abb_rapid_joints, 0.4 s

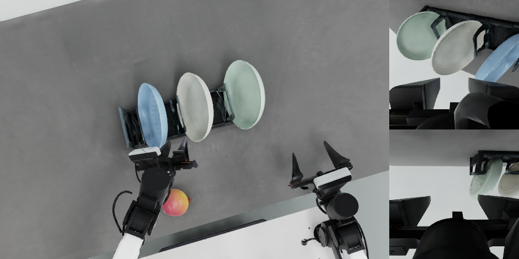R joints 1 2 0 -8 -1 -1, 237 -292 120, 98 5 -19, -5 100 0, 89. L joints -36 78 59 -13 0 -36, 341 54 211, 69 -50 -53, 22 84 -50, 43. Camera 172 54 1327, 17 -5 -98, -27 -96 0
T_ROB_R: MoveAbsJ [1.3,2.3,0.0,-8.4,-1.0,-0.7], vmax, fine, tool0;
T_ROB_R: g_MoveTo 88.8;
T_ROB_L: MoveAbsJ [-36.4,77.9,59.2,-13.3,0.0,-36.1], vmax, fine, tool0;
T_ROB_L: g_MoveTo 43.2;

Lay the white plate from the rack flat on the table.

T_ROB_L: MoveAbsJ [-38.7,92.5,74.8,-16.9,3.9,-38.1], vmax, fine, tool0;
T_ROB_L: g_MoveTo 41.7;
